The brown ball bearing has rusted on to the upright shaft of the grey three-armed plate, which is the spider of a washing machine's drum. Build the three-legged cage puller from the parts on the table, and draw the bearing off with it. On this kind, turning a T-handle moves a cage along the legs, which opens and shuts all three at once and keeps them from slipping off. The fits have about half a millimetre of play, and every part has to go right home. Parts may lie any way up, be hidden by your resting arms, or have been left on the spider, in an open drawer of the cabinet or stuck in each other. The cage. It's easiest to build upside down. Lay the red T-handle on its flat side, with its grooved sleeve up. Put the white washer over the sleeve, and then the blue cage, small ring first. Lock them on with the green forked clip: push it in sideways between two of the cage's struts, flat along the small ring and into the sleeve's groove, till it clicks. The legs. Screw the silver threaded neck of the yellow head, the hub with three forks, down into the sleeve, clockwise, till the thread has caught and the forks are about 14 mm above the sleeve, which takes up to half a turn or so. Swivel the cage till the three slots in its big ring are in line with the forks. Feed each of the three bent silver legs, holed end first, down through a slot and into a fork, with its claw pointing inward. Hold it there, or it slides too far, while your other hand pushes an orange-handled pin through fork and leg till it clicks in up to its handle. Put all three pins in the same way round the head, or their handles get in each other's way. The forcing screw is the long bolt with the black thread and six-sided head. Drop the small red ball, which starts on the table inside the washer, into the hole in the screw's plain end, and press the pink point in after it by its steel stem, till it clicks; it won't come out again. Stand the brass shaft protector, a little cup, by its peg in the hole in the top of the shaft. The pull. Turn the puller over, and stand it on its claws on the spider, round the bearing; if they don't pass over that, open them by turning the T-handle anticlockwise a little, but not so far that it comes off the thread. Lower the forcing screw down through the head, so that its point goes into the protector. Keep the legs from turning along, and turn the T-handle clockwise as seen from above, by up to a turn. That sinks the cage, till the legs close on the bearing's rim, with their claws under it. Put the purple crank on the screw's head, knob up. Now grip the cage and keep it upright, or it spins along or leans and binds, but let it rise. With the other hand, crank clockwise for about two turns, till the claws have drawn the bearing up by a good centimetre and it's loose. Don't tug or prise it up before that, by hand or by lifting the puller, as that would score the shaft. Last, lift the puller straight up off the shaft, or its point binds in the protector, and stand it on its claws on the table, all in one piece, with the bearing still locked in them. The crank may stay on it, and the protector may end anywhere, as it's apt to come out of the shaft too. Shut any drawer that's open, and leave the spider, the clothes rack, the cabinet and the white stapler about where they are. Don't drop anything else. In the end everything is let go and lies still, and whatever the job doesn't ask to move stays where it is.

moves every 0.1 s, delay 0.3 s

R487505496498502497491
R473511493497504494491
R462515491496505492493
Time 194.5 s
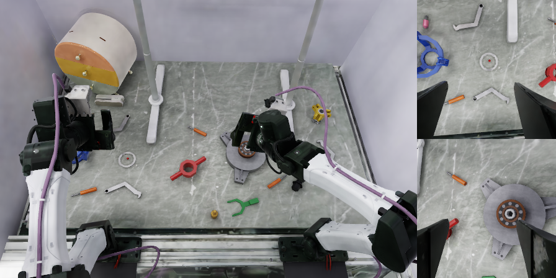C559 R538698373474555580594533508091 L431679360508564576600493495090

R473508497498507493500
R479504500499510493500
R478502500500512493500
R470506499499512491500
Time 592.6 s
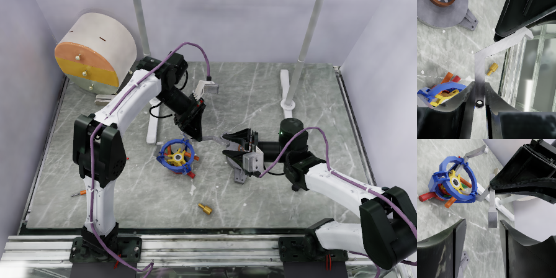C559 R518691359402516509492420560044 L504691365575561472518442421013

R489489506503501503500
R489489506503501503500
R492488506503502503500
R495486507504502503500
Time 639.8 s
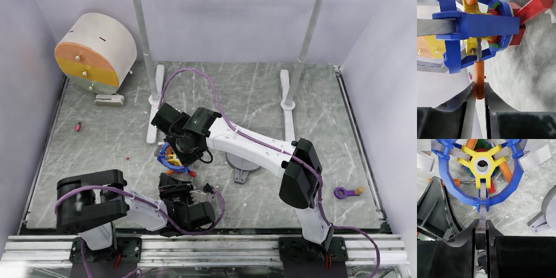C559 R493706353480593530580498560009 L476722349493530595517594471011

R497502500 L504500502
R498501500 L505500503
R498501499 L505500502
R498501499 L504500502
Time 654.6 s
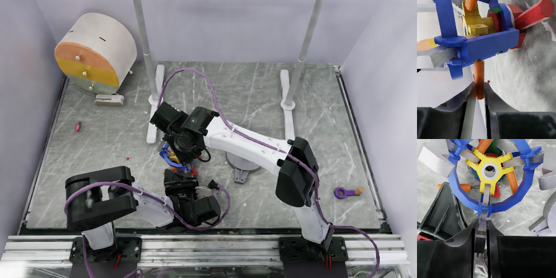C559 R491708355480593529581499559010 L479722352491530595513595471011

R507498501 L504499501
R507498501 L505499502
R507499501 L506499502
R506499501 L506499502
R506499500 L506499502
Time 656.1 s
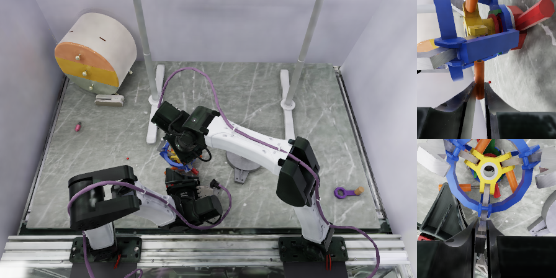C559 R492708355480593530580498559010 L480722353490529595512595472011

hold
hold
hold
hold
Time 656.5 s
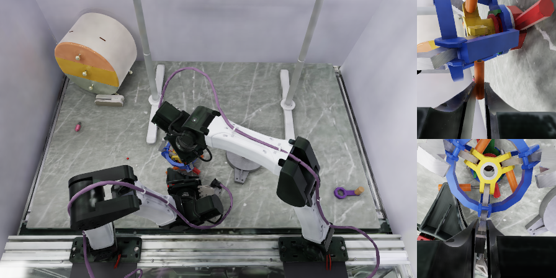C559 R493708355482594530580497559010 L481722353491530595513595471011

hold
R500500500499501501491 L499500500501501500490
R500499499500503501491 L499501501501503499490
R500499499500504501491 L498501501501504498490
R500500499500505501491 L497502500501505498490
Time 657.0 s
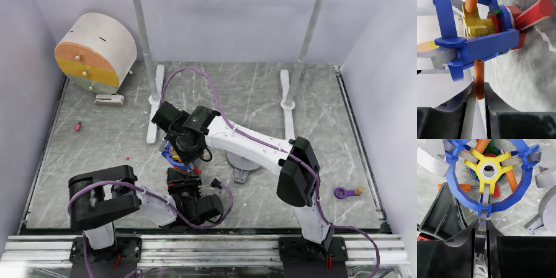C559 R493708355482594530581496559010 L481722353492530595513595471011

R501500500500506501491 L497502500501505499490
R502499500500506500491 L497501501500505499490
R502499500500507500490 L498501501500506499490
R503499500501507500491 L498502501500506498490
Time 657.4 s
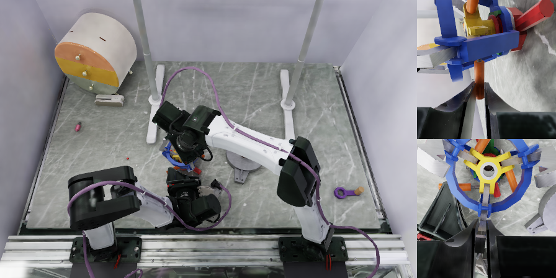C559 R494707355482594530582497558010 L482722353495528596514595473011

R503499500500506500491 L497501500500505499490
R502499500501504500491 L498501500499503499490
R502499500501503500491 L498500500
R502499500 L497501499
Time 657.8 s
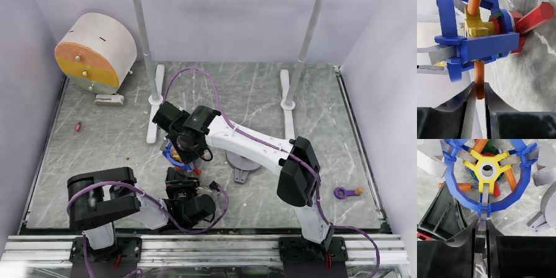C559 R494707355483594531584497554010 L482722354500527596515595473011

L497501499
L497501499
L497501499
L498501499
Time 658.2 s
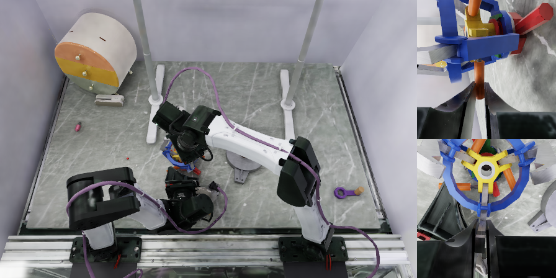C559 R494707355484594531585497552009 L482722354501527596515595473011

L498501499
L498501499
L498501499
L497501499
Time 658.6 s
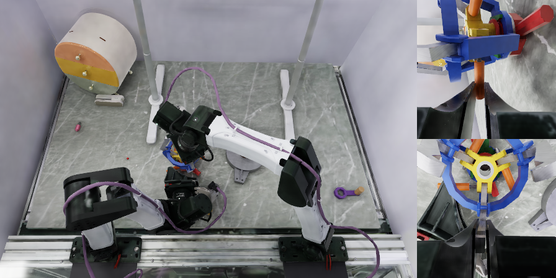C559 R494707355484594532586497551009 L482722354503528596516595472011

L498501499
L498501499
L498501500
L498501500
L498501499
L498501499
L498501500
L498501500
L498501500
L498501500
L498500500
L498501500
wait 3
R497499499499500501491 L503500501
R494499498499499502491 L508500503500501500490
R491498497499499504491 L512500505500501499490
R489498496498499505491 L517500506500502498490
R480496492497497508491 L522499506499503495490
R472494488496496512491 L526499506498505493490
R471494488495496512491 L526499505498506492490
R472494488495496512491 L525499505498506493490
R472494488495496512491 L525499505498506493490
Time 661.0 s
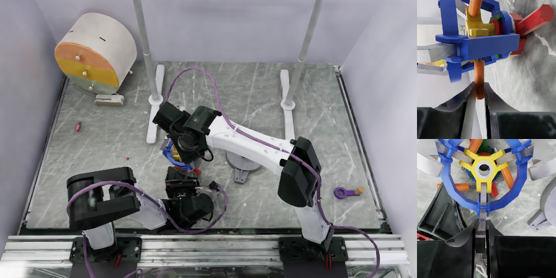C559 R495707356485593533586496551009 L482722354501527596515595473011

R472494488495496512491 L525499505498506493490
R472494488495496512491 L525499505498506492490
R478495490496497509491 L522500505498505494490
R483496493497497507491 L518499504499504495490
R487497494497498506491 L514500503499504496490
R489498495498498505492 L512500503499503497490
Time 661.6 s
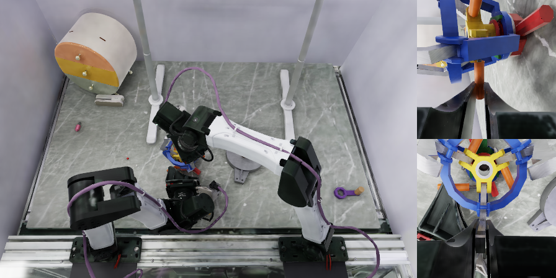C559 R495707356485593533586496551009 L482722355500527596515595473011

R492498496498499503491 L510500503499503497490
R495499498 L509501503499503498490
R497499499499499501491 L508501503499502498490
R500500500499500500491 L506501502499502499490
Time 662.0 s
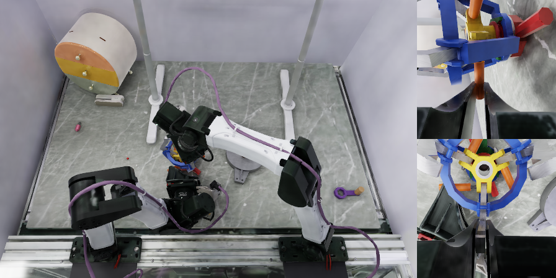C559 R495707356485593533586496551009 L482722355500527596514595473011

L506501502
L506501502
L506502502
L506502502
L506501502
L506501502
L505501501
L504501501
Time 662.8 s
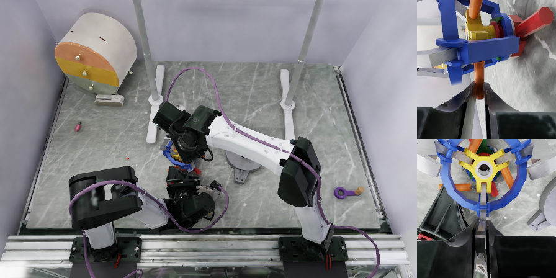C559 R495707356485593533586496551009 L482722355500527596514595474011

L504501501
L504501500
R499500498 L503501500
R498500498 L502501500
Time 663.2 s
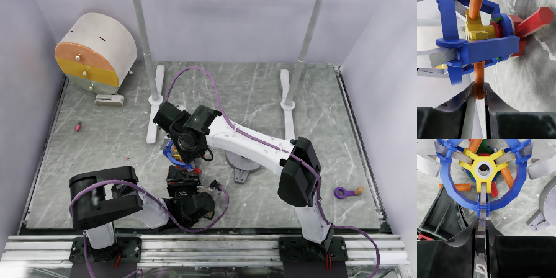C559 R495707356485593534586496550009 L483722355501527596514595474011

R498500498 L502501500
R498500498 L502501500
R498501499500499500491 L499500499
R498501500 L497499498500499500490
R498501500501500500514 L497499498
R498501500 L497499498
R498501500 L497499498
R502504503502501498491 L497498498
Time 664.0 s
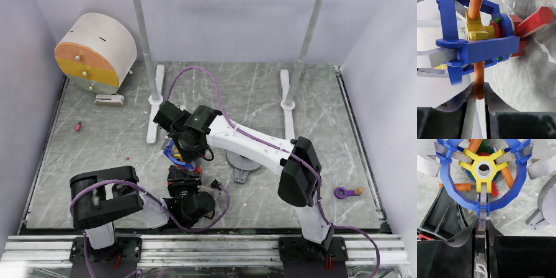C559 R495707356486593533586495550009 L483722355501527596514595473011

R503505504502501498490 L497498498
R503505504502501498492 L497498498
R501505503 L497497499
R501505502 L497497499
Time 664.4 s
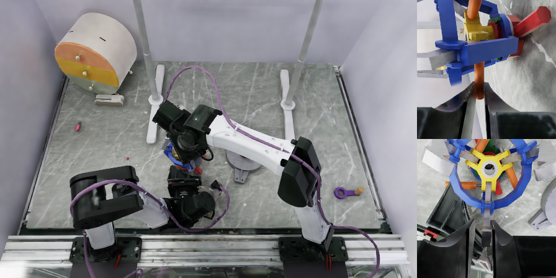C559 R494706355484593532586497551017 L483722355502528596514595472011

R501505502 L497498499
R501505502 L497498499
R501505502 L497497499
R501504502501501499486 L498497499
R501503501500501499486 L498498499
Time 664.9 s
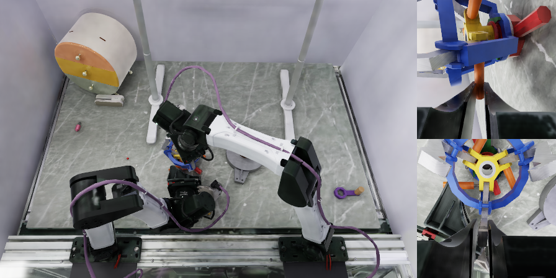C559 R494706356484593533586496551013 L483723355501528596514595472011

R501502500500500499491 L499498499
R501502500499500499491 L499498500
R501502500499500499491 L499498500
R501502500 L498498500
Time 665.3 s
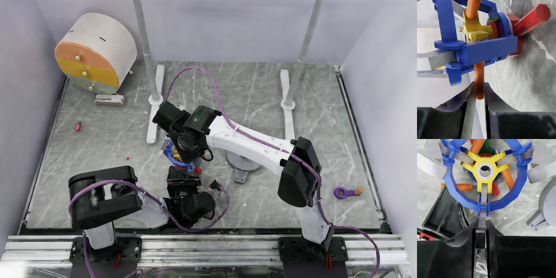C559 R494707356485593534586496551009 L483723355501528596513595472011

R501502500 L499498500
R501502500 L499498500
R501502500 L499498500
R501502500 L499498500
R501502500 L498498500
R501502500 L498498500
R501502500 L498498500
L499498500
L499498500
L499498500
L498498500
L499498500
R501502500 L499498501
R502502500
R502502500
R502502500
R502502500
R502502500
R501501500
R501501500
R501501500
R502501500
R501501499
R501501499
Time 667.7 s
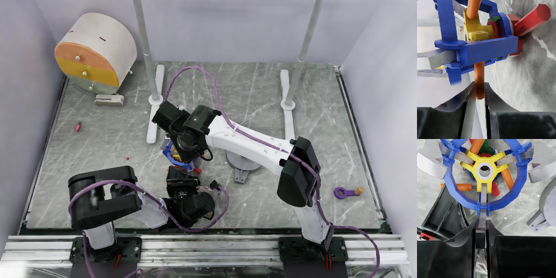C559 R494707356485593533586496551009 L482723355501528596513595472011

hold
R502501500
R501500500 L501499500
L501500500
R494498496499499503491 L507500501500501497490
R487497493498499506491 L513499503500503496490
R482496491497498508491 L518499504500504494490
R477495489497497510491 L523498505499504492490
R471494486496496513491 L527498505499505490490
R465493484495496515491 L531498506499506489490
R466493484495496515491 L530499507499506489490
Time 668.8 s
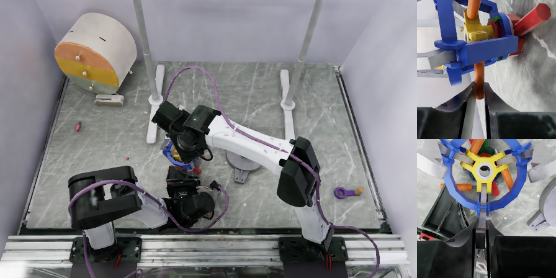C559 R494707356485593534586496551009 L482722355501528596512595472011

R466493484495496515491 L529499509499505489490
R466493484495496515491 L529498508498506489490
R466493484495496515491 L531496506498506489490
R466493484495496515491 L532497504498506489490
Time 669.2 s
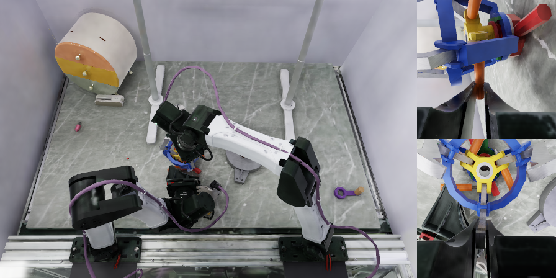C559 R494707356485593534586496551009 L482722355500528596512595473011

R466493484495496515491 L533497503498506489490
R466493484495496515491 L532499504498506489490
R466493484495495515491 L530501506498506489490
R466493484495495515491 L530499506498506489490
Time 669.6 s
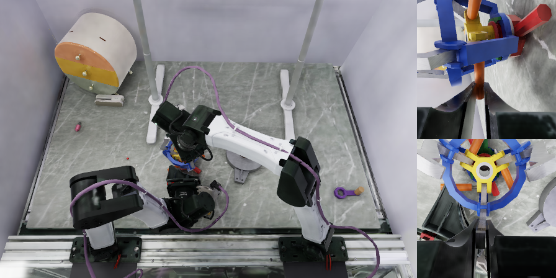C559 R494707356485593534586496551009 L482722355500527596512595473011

R466493484495495515491 L530498506498506489490
R473494487496496512491 L526499506498505491490
R479496490497497510491 L522499505499504493490
R483496491497498508491 L520499505499503494490
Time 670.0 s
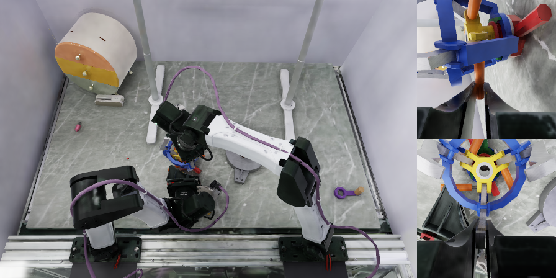C559 R494707356485593534586496551009 L482722355500527596512595473011

R483497492497498507491 L520499505499503494490
R487497493498498506491 L518499505499503495490
R490498494498499505491 L516500504499502496490
R492498495499499504491 L515500504499502496490
R495499497499499502491 L514500504499502497490
R498500498499500501491 L512500504500501498490
R500500499500500500491 L510500503
R501500499 L510500503
L510500503
L510500503
L510500503
L510500503
L509500503
L508500503
R498500498 L507500502
R497500497 L506500501
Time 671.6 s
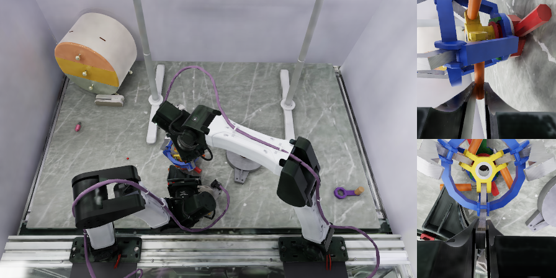C559 R495707357486593534586494550009 L483722356500527596512596474011

R497500497 L506500501
R497500496 L505500501
R497500496 L505500500
R496500496 L504500500
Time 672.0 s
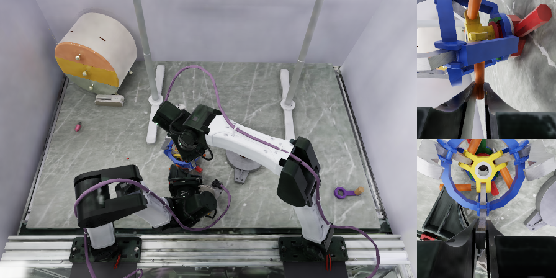C559 R495707357487593535586494550009 L484722356499526596513596474011

R496500496 L504500500
R496500496 L503500500
R495500496 L502500500
R495500496498499502491
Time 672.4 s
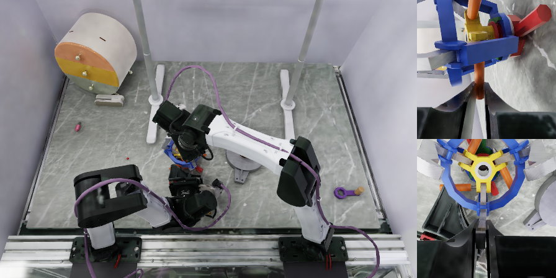C559 R495707357487593535586493550009 L484722356500527596513596474011

R495500495498499502491
R488498493498498505491 L505500500499501498490
R481497491497497508491 L510500500499502496490
R473495487496496511491 L516499501499504493490
R465493483494495515491 L522498501498506490490
R458492479493494518491 L527497501498507488490
R451490476492493521491 L532496501498509486490
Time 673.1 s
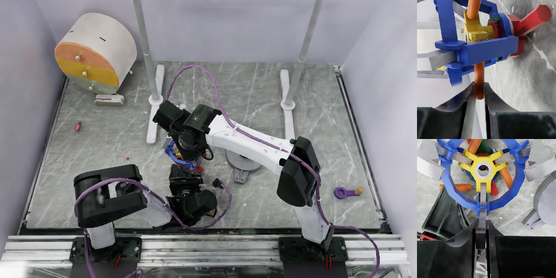C559 R496707357488593535587493550009 L484722357500527596514595473011

R451490476492493521491 L531496502498508486490
R451490477492493521491 L530496503498508486490
R452490477492493521491 L531495503498508486490
R451490477492493521491 L531494502498508487490
R451490476492493521491 L532494501499508487490
R451490476492493521492 L532495500499508487490
R450490476492493521492 L532496500499508487490
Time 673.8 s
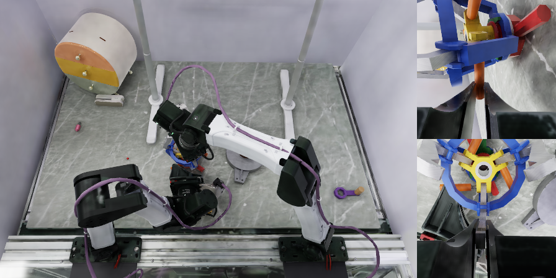C559 R496707357488593535587492549009 L485722357501527596515595473011

R450490476492493521492 L531498501499508487490
R450490476493493521492 L531497502499507487490
R449490476492493521492 L530496503499508488490
R449490476492493522492 L530495502498508488490
R448490476492493522492 L530495501498508488490
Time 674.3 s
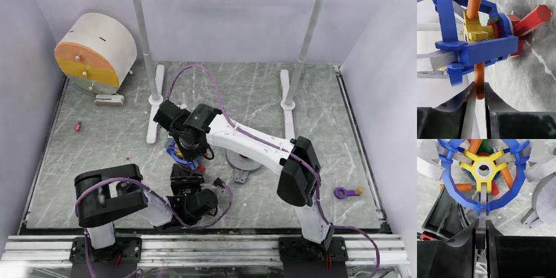C559 R497706358489593535587492549009 L486722357502527596516595473011

R457493480494494518492 L522496501499505492490
R465494484495495515492 L516497501499504495490
R470496487496496512492 L512498501500502497490
R474497489497497511492 L508499501500501498490
R474497489497496511492 L509499501
R477497490497497509492 L505499500500501500490
R480498492497497508492 L502500500500500501490
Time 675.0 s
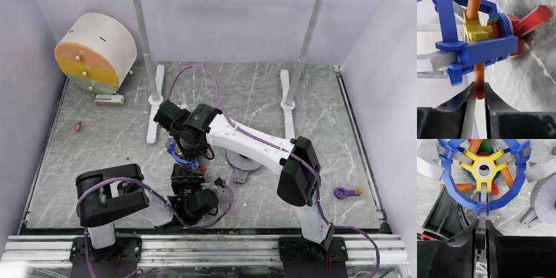C559 R497706358490593536587491549009 L486723357502527596516595473011

R482498493498497507492 L500500500
R485499494498498506492 L498500500500499503490
R488499495499498505492 L496500499500498504490
R490499496499498504492 L494500499501498505490
R491500496499499503492 L493500499501498505490
R491500496499498504491 L493500499501498505490
R490500496499498504491 L493500499501498505490
R490500496499498504491 L493500499501498505490
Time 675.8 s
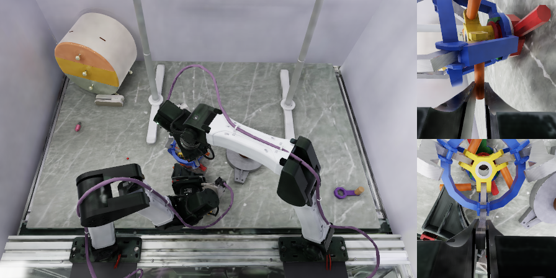C559 R498706358490593536587490549009 L487722357502527596516595473011

R490500496499498504491 L493500499501498505490
R490500496499499504491 L493500499501498505490
R490500496499498504491 L493500499501498505490
R490500496499498504491 L493500499501498504490
R490500496499498504491 L493500499501498504490
R488499495498498505491 L498500500500499502490
R486499494498498506491 L504499500499501499490
R487498494498498506491 L504499500
R485498493497498508491 L505499500
